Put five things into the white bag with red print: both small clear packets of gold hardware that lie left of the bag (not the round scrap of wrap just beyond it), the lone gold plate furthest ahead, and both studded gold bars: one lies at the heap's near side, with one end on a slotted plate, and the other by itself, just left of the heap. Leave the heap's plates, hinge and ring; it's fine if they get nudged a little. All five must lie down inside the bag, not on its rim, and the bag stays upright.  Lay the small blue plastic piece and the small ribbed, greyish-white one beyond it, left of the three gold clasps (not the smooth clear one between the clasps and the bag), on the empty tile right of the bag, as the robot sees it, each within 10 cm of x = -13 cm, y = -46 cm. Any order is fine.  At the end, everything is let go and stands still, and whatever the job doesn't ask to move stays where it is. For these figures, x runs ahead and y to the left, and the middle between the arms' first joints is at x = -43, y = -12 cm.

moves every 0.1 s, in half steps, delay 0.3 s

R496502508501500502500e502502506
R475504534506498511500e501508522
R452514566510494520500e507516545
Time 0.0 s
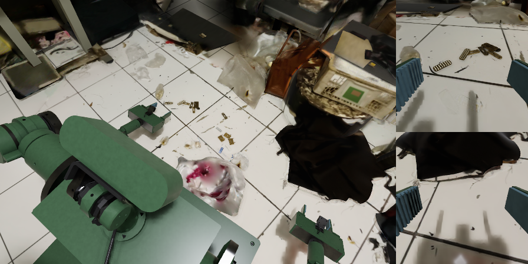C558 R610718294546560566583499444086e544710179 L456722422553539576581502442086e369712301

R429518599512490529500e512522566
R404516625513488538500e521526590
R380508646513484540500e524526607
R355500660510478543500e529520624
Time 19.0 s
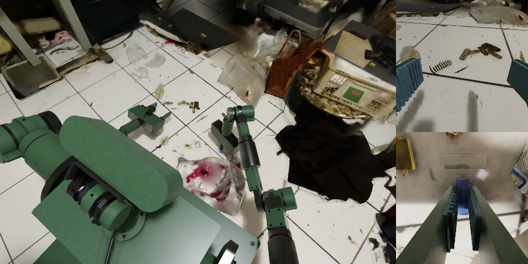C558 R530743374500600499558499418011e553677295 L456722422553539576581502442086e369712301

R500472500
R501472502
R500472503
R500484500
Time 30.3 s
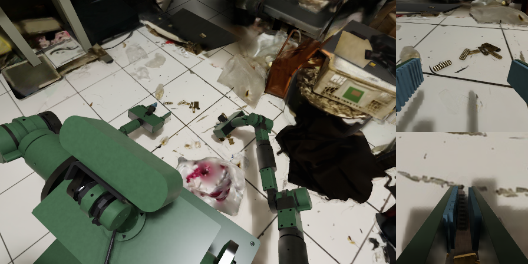C558 R524741407459582541571500570010e563677294 L456722422553539576581502442086e369712301

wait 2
R500488500
R499476498
R500472500
R501474502
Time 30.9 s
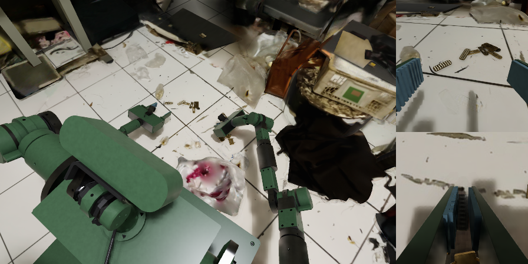C558 R524739407459582541571500570010e564676294 L456722422553539576581502442086e369712301

R503472500
R502472499
R500472500
R500484500
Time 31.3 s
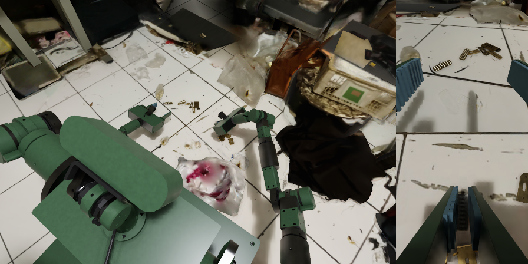C558 R524734407459582541571501570010e565675295 L456722422553539576581502442086e369712301

R501496502e490502500
Re490504500
hold
hold
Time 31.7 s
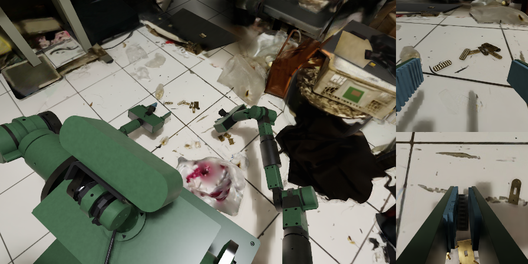C558 R524730407460582541571500570010e567675295 L456722422553539576581502442086e369712301

hold
R510500493e509502496
R537498479502492499500e533508485
R575500456502482496500e566516468
R603502427502476493500e596522447
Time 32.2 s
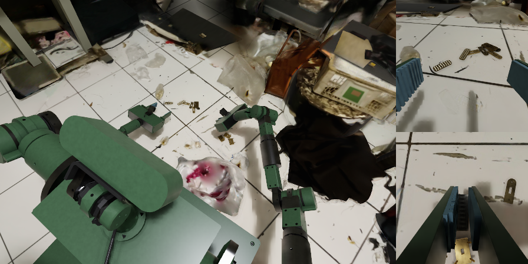C558 R525729407460582541572500570010e568675294 L456722422553539576581502442086e369712301

R619504395504468492500e617526423
R627508360504460492500e628526400
R624510326501454492500e632520380
R611512295500448493500e628510365
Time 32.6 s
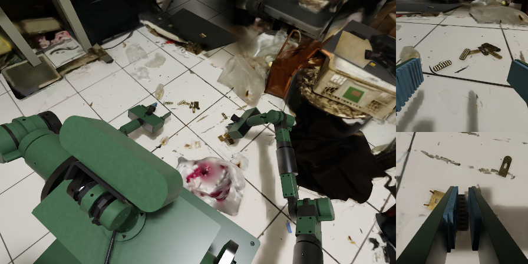C558 R537728398457582538563497578010e578678289 L456722422553539576581502442086e369712301

R595512272496444495500e617502350
R577508258493444498500e602492347
R558502260491448502500e585482350
R541496276491452504500e566476362
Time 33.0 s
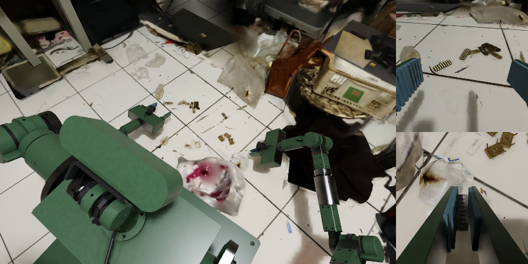C558 R564729357450584520525492596010e608681261 L456722422553539576581502442086e369712301

R528490305489460506500e547476384
R516488352492470506500e529478413
R507492414495482504500e516486448
R506498468e505494481
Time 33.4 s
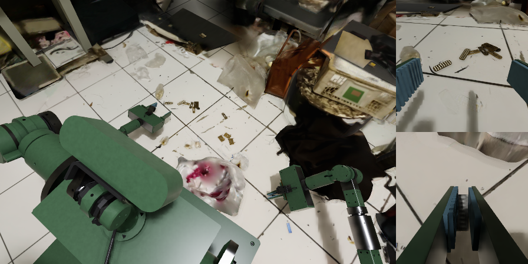C558 R574729309445584495487497599010e624678232 L456722422553539576581502442086e369712301

R502500493
hold
hold
hold
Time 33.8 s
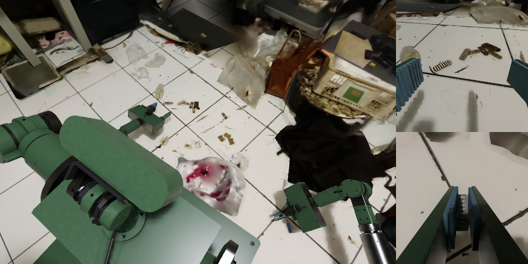C558 R576727293445582486476500597010e627676221 L456722422553539576581502442086e369712301

R500528503e493510498
R500576503e479528496
R498588497e477532493
R496546495e486518495
R499508498
hold
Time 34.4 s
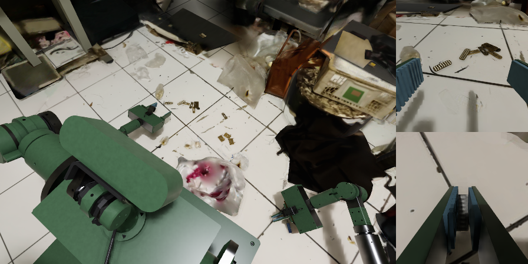C558 R576737293445582486475500597010e626679221 L456722422553539576581502442086e369712301

hold
hold
R500500500500500500518
R500498500500500500518
R500488500500500500506e487516500
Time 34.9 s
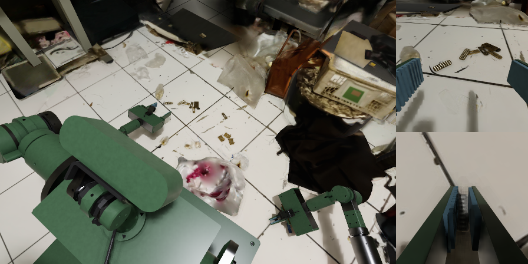C558 R575741292445582485475501597010e624681220 L456722422553539576581502442086e369712301

R500478500e486516498
R497478500
R499480498
R500490500
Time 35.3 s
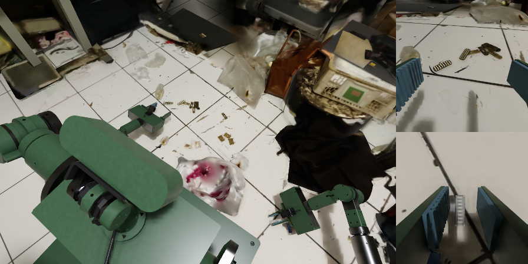C558 R576739293445582486475500597028e623682220 L456722422553539576581502442086e369712301

hold
hold
hold
R532452489e520476490
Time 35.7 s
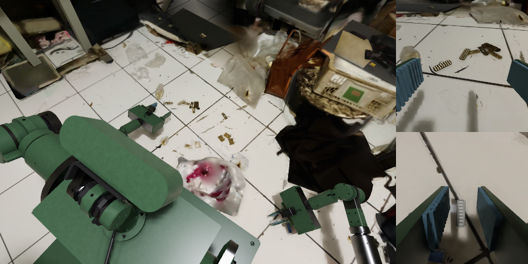C558 R575736292444582485475500597028e623682221 L456722422553539576581502442086e369712301

R586364467e555428473
R595346460e557418466
R547424479e527458479
R511484494
hold
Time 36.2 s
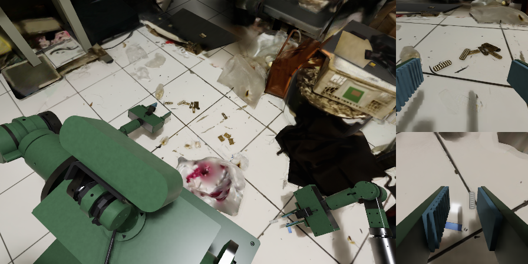C558 R585719288444582485475500597028e628675218 L456722422553539576581502442086e369712301

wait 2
L508502501500502500500e500502507
L531504501497508500500e503506528
L562508503494516499500e508512557
L589512505491522502500e511514584
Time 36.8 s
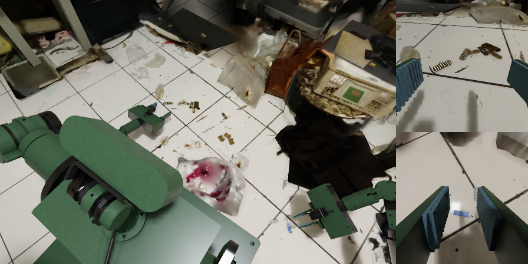C558 R589712286444582486475500597028e632670216 L456723422553539575581502442086e369713302

L610512502491530504500e515512612
L620512499492536509500e518506632
L619516495491540514500e521496650
L609518495491544522500e523480663
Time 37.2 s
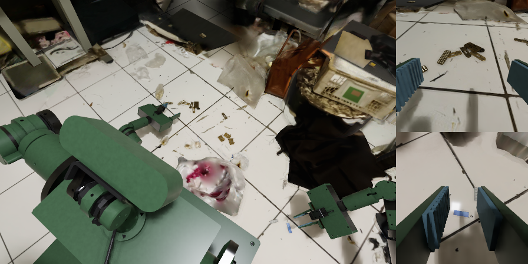C558 R589712286444582486475500597028e632670216 L472725422562543565573499431086e371714316

L590522497493546528500e524464673
L562522506495544534500e522444674
L529522518496542541500e521424673
L494516532495536544500e517408661
